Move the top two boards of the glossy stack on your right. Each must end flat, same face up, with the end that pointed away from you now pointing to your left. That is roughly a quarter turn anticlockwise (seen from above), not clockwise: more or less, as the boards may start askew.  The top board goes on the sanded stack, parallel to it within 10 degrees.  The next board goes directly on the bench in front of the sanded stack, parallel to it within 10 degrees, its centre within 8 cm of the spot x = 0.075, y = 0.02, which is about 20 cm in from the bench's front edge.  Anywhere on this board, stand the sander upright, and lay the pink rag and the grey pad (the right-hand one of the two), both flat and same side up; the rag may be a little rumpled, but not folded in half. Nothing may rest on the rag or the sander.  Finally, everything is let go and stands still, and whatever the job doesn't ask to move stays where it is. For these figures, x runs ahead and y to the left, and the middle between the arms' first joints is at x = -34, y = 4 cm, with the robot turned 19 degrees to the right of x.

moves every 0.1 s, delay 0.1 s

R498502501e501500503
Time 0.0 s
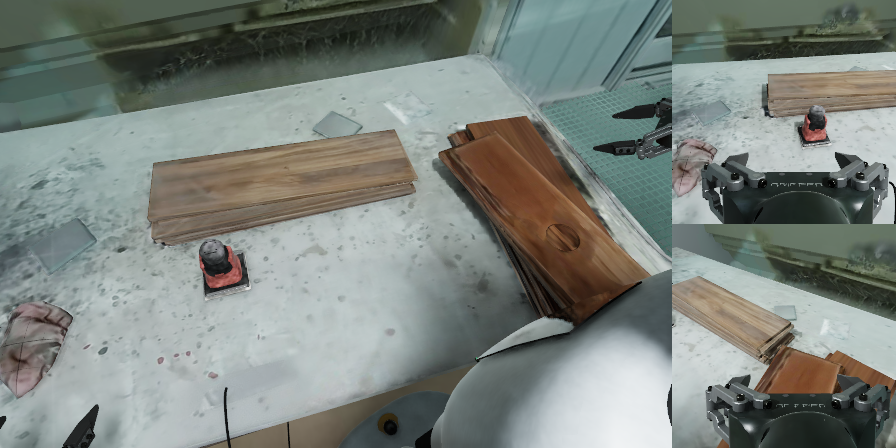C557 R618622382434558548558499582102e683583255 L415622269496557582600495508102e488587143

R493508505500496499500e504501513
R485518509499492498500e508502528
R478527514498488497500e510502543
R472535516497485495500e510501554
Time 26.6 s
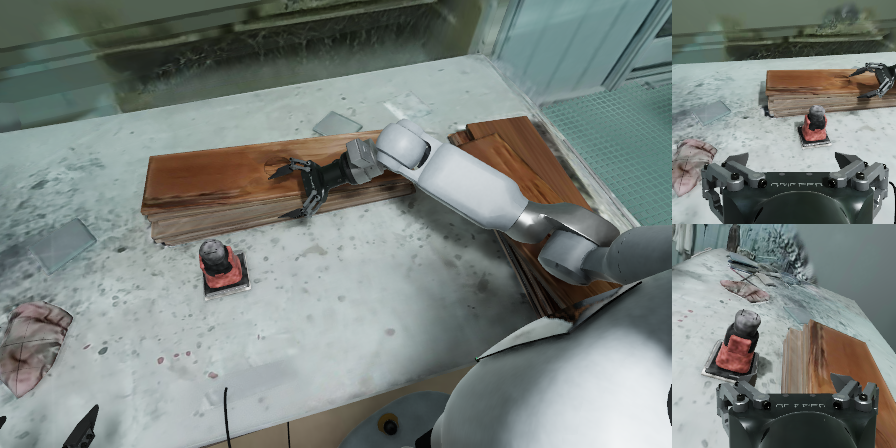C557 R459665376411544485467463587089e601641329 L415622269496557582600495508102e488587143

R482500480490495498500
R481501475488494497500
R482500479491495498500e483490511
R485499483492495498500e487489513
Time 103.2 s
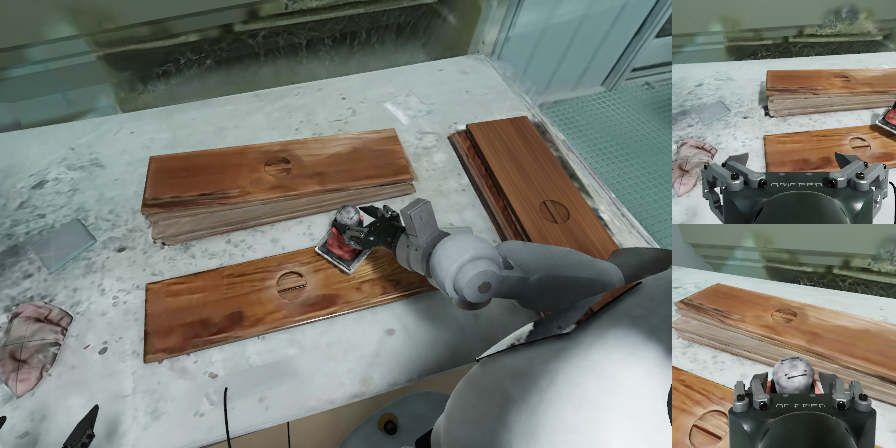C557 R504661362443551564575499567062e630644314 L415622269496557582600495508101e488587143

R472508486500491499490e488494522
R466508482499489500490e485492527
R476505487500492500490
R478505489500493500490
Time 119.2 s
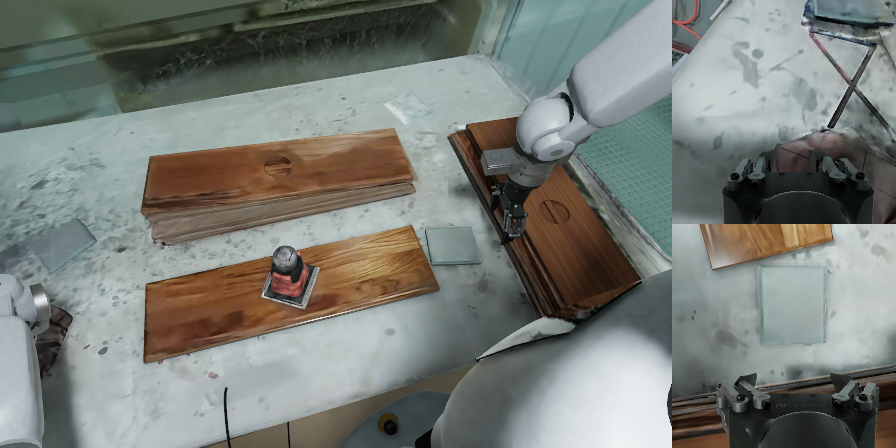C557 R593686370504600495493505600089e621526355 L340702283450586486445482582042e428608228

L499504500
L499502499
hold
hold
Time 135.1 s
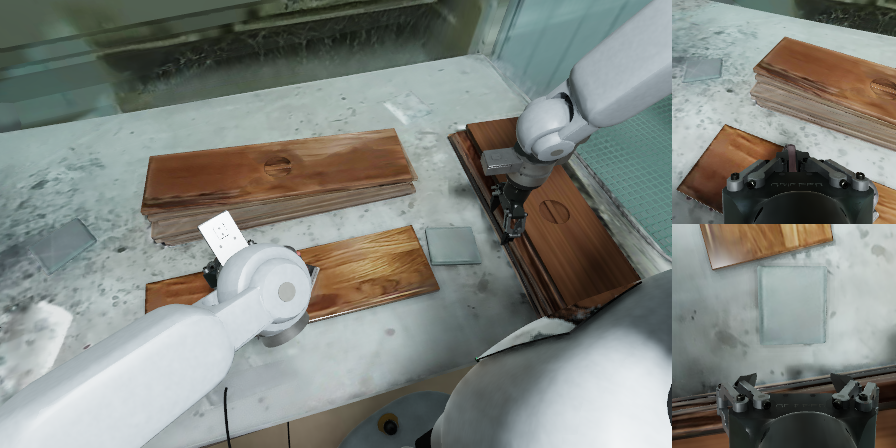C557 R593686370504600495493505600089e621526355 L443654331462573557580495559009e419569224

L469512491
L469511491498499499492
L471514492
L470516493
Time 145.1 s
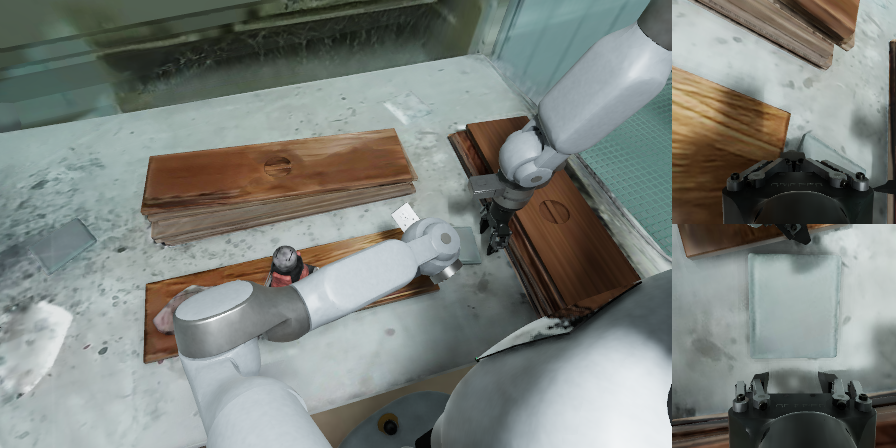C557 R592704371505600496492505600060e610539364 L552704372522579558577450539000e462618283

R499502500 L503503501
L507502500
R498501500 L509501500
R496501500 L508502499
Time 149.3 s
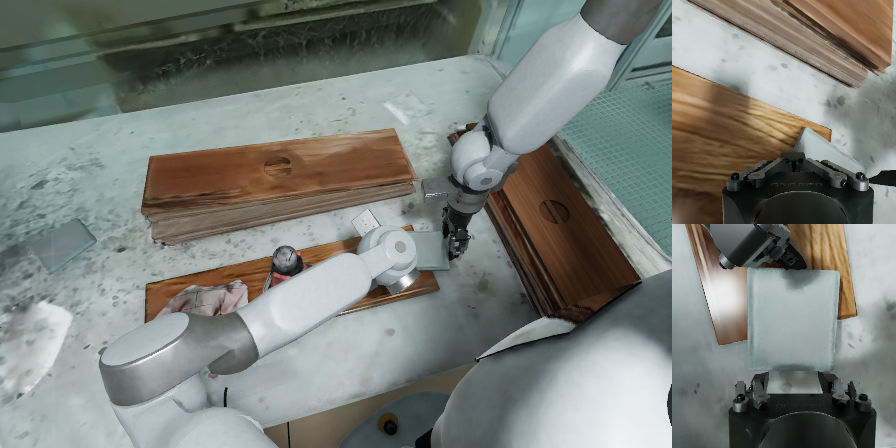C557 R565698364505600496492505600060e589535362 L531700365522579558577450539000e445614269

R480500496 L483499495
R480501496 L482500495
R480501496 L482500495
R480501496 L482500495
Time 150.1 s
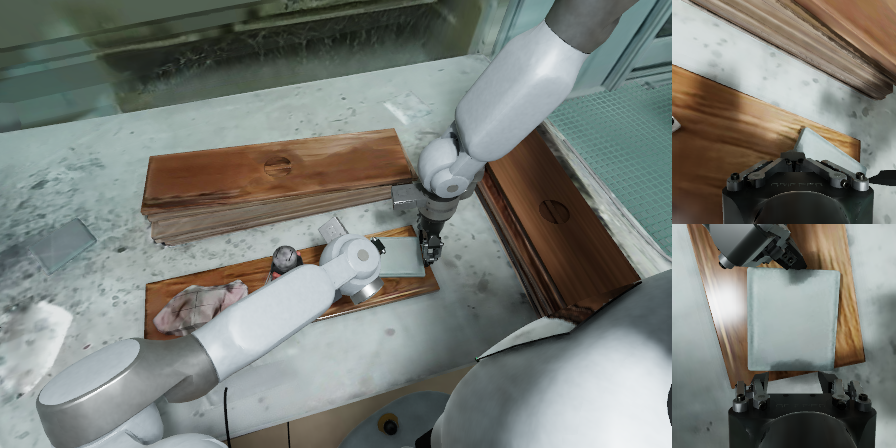C557 R551698360505600495492505600060e580538361 L517700361522579558577450539000e437610260

R487505498 L489504497
R492508499 L494507498
R497508500 L499507499
R497506500 L499508498
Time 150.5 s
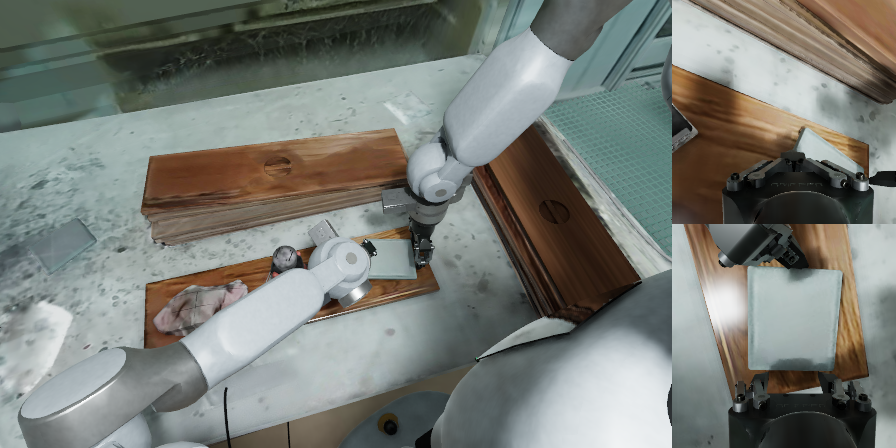C557 R548700359505600496492505600060e577540361 L513701360522578558577450539000e435609257

R501503501 L496505499
R504502501e508503503 L493503499
R508500501e511501503 L490500499
R511498501 L488499499
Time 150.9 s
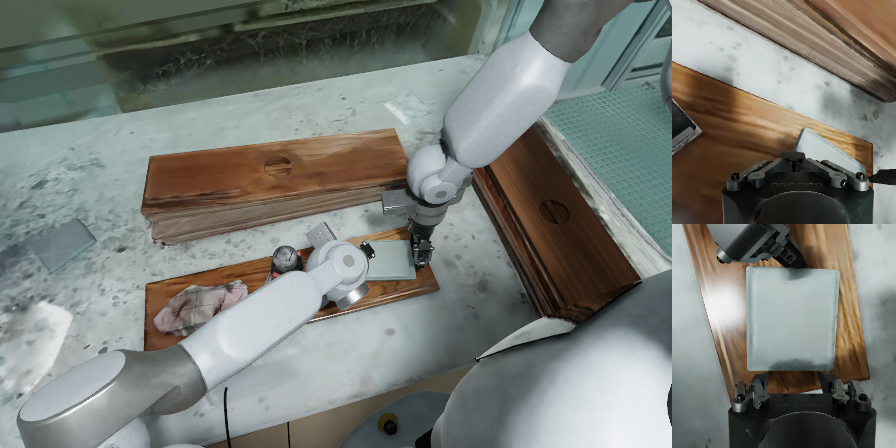C557 R547701359504600496491504600060e578540361 L513702360523578558577449538000e435609256

R511490500 L488491500
R510482502 L490483501
R507487502 L493487501
R505496502 L495496501
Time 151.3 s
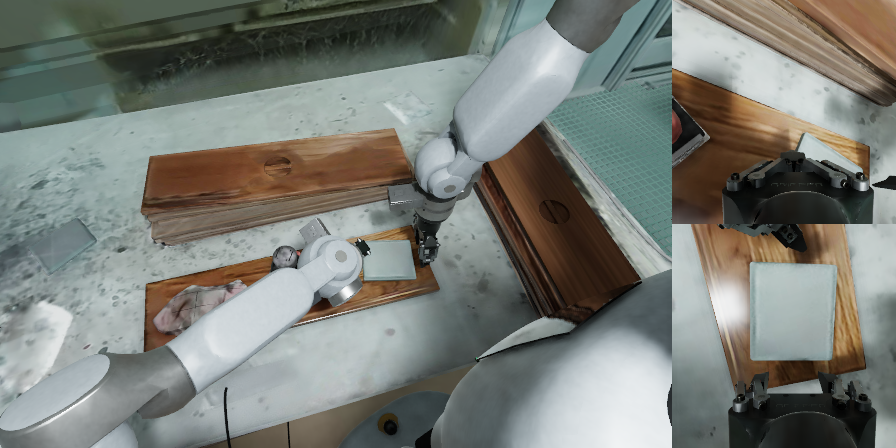C557 R549696359503600496491505600060e581537361 L510697360523578558577449538000e433607255

R505501500 L495503499
R505501500 L495503499
R504501500 L495503499
R502501500 L495503499
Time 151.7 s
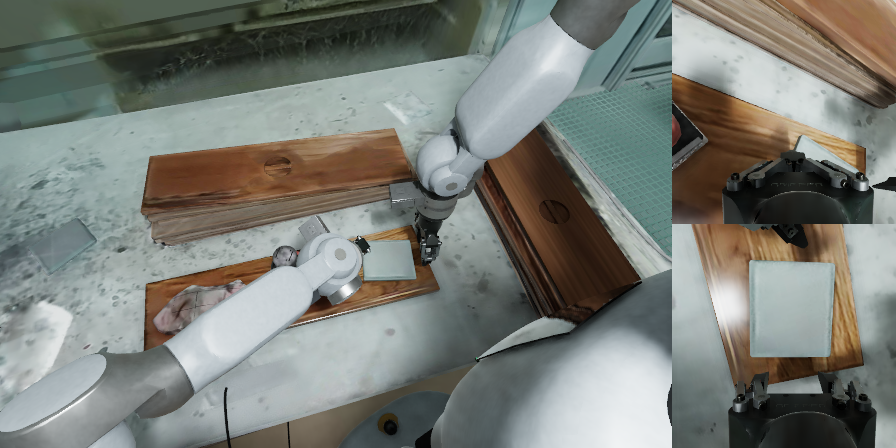C557 R550696359504600496491504600060e582536361 L510696360523578558577449538000e433606255

L496502499
L497501500
L498501500
hold
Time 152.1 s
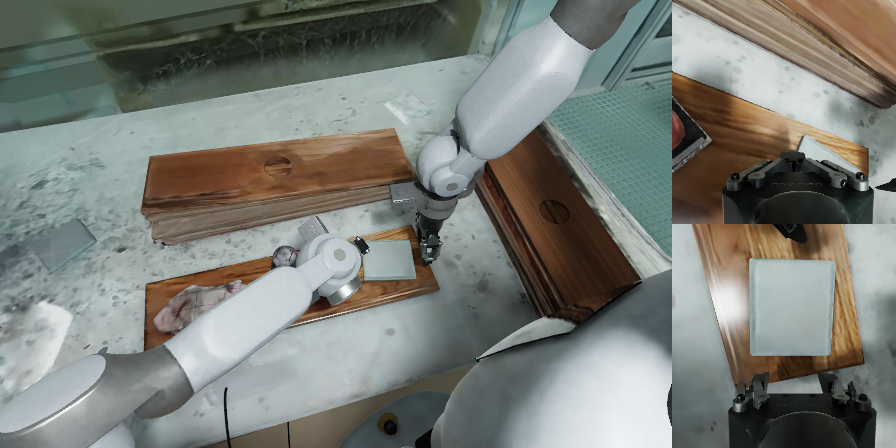C557 R551696359504600496491505600060e583535361 L509697360522578558577449539000e433606255

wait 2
R505480501500499500540 L502478500500500500540
R510460501500499500540 L505455500500500500540
R511449503500500500532 L510438504502501499540
R512449501500500500513e515451473 L512439502502502499540
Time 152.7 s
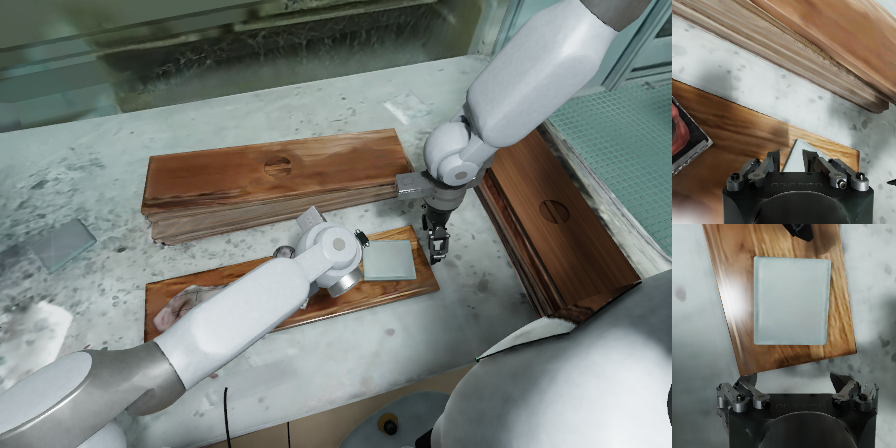C557 R553686359505600495491505599093e586528358 L509687359521579557577450540033e431603255

R507469501e505468480 L507464501501501500540
R502488502 L505486501501501500540
L502500499500500500534
L502499500500500499521
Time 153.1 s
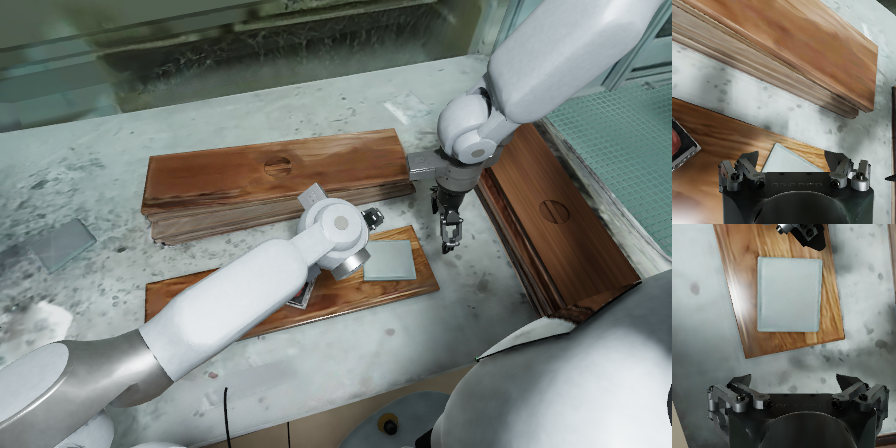C557 R556676360505600496491505599101e590518352 L511675360522578558577450539085e430599256

L502499500500501499510
L502499500
hold
hold
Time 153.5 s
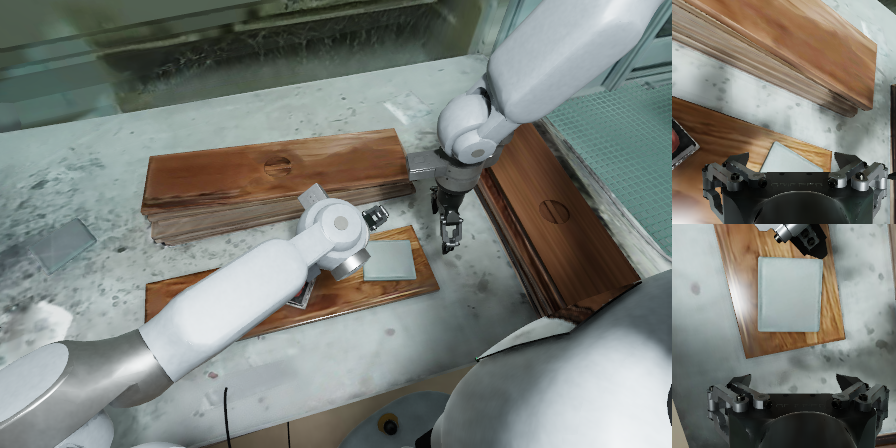C557 R556676360505600496491505599101e589518352 L511675360522578558577450538101e430599256

hold
hold
hold
hold
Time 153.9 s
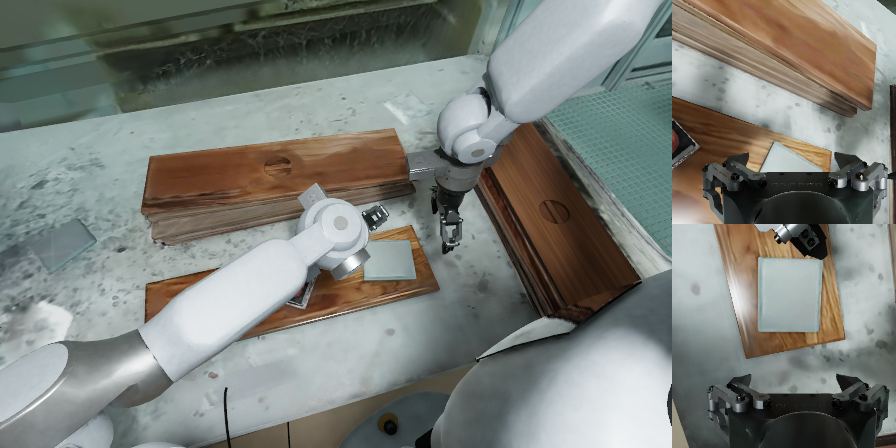C557 R556676360505600496491505599101e589518352 L511675360523578558577449538101e430599256

hold
hold
hold
hold
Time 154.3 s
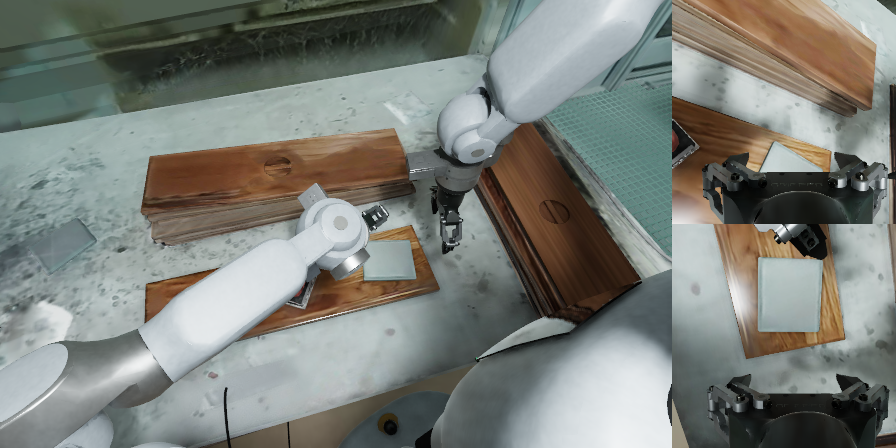C557 R556676360505600496491505599101e589518352 L511675360523578558577449538101e430599256

hold
hold
hold
hold
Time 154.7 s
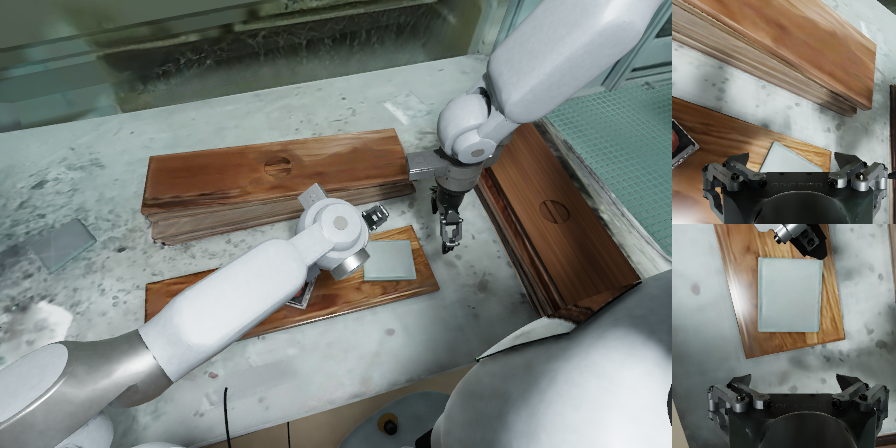C557 R556676360505600496491505599101e589518352 L511675360523578558577449538101e430599256

done
